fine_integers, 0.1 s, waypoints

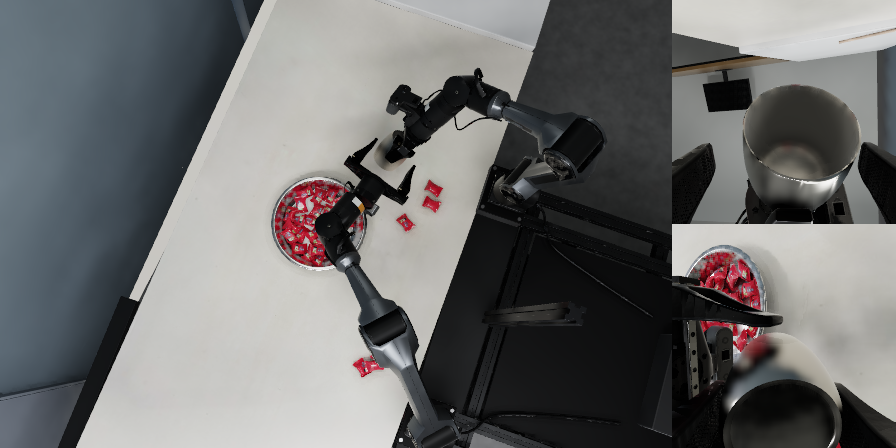R 289 -268 165, 36 46 -81, -16 -83 -54, 69. L 293 -245 153, -22 -96 -16, 96 -24 11, 99. Camera 282 164 1463, 6 -16 -98, -93 -35 0
28855,-26849,16510,-25501,3443,-4264,6944,29345,-24490,15345,15499,10959,-12005,9897

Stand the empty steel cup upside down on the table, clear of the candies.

30182,-26789,15132,-26594,1647,-3599,5856,31033,-16775,19661,11764,15236,-11712,9980
